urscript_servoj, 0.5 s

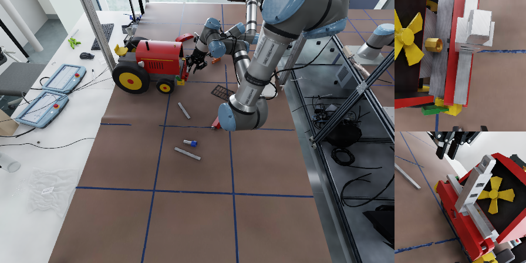R joints 3 -75 97 -15 38 -14, 377 -114 155, 82 46 -34, 56 -49 67, 30. L joints -27 -126 -113 -82 -88 16, 446 113 197, 37 -1 -93, -93 -3 -37, 28. Camera 375 1114 1009, 2 -56 -83, -100 -3 0
servoj([0.0608, -1.3114, 1.6911, -0.2573, 0.6709, -0.2436]) # right
rq_move(168) # right
servoj([-0.4716, -2.2012, -1.9656, -1.4367, -1.5352, 0.2788]) # left
rq_move(174) # left

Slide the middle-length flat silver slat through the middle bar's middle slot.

rq_move(169) # right
servoj([-0.6123, -1.7978, -2.0688, -1.6236, -1.7631, -0.0311]) # left
rq_move(173) # left
